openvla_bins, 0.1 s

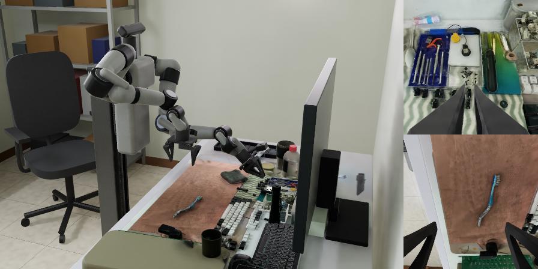R -76 102 1730, -2 94 33, 94 13 -32, 89. L 252 169 1844, 69 73 -2, -36 31 -88, 12. Camera 863, 0 -94 -34

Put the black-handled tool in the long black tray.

128 128 128 128 128 128 253 125 130 125 128 128 128 32
